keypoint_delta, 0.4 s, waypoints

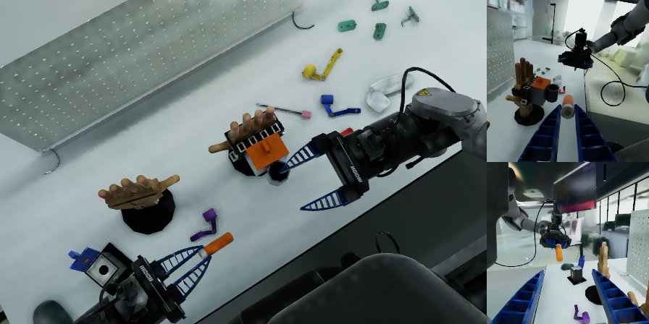R 92 791 113, -88 -15 -44, -45 3 89, 67. L -71 797 -3, 79 6 61, 61 -20 -76, 18. Camera 1055, 0 98 20, 100 0 0

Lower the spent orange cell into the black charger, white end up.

R517491600510602496503593503 L436474480444629508449625478
